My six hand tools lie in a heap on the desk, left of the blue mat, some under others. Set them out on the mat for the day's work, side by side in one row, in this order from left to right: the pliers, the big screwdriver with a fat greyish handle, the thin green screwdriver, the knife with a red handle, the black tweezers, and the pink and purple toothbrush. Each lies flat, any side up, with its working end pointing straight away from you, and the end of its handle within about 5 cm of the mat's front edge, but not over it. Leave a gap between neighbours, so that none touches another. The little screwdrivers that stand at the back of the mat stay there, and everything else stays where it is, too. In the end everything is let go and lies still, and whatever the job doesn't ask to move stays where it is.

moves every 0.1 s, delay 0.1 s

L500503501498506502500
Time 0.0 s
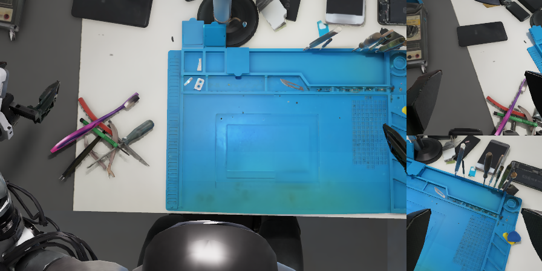C585 R568668272469560574593504536082e573663207 L429672290530561574593498464082e426666224

L499506501497511505500
L498514502493525511494
L498521503491536516494
L497528503490544521492
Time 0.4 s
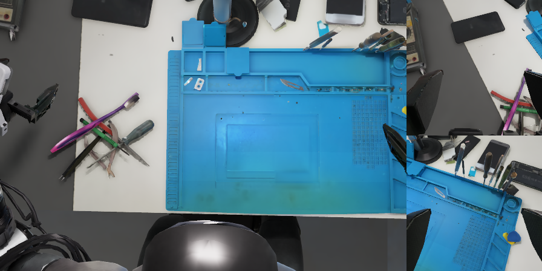C585 R568668272469560574593504536082e573663207 L429675290536567565585504448079e424662225

L497532502490547522495
L495535500491548524492e500478525
L492539497492547526495e505483530
L491541493493547527492
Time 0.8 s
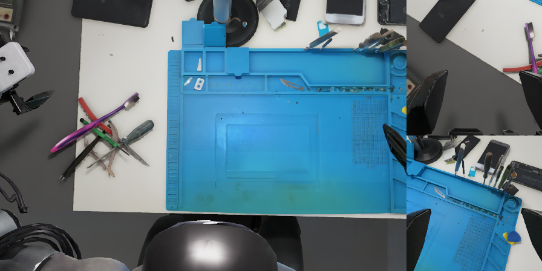C585 R568668272469560574593504536082e573663207 L428684293544582535542515411070e422654231

L492541491494547527495
L491537489496548526492
L490533487497549525494
L491525484500551523492
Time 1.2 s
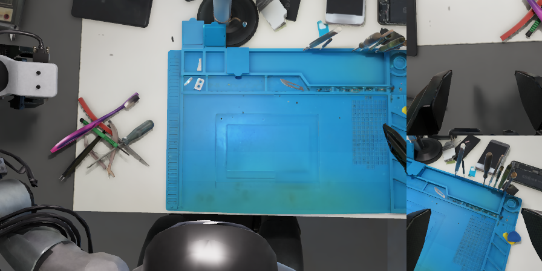C585 R568668272469560574593504536082e573663207 L427697292530595512483517403061e427652242

L492519482501552520494
L494510481502554516492e509479516
L497503479500556512494
L499499473497557509491
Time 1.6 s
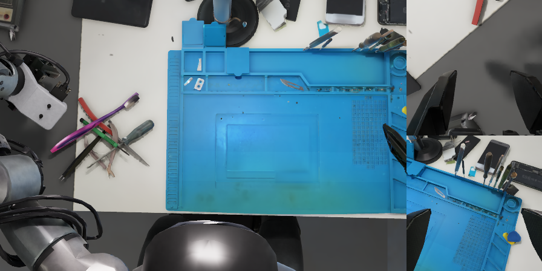C585 R568668272469560574593504536082e573663207 L426701289512599507427514433051e431646249

L499496471495557509494
L502493474496557507491
L507492478497558506494
L513497479497559505491
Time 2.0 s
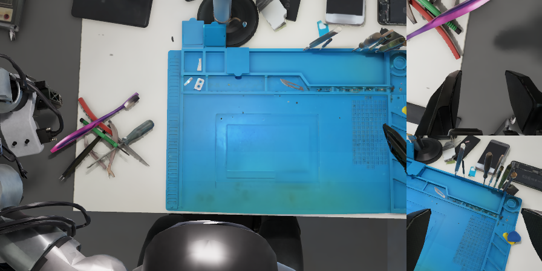C585 R568668272469560574593504536082e573663207 L427699280507600499400507494041e428640246

L516502480498559505494
L519511480499557504492
L520520477499554504495
L515523476496540503495
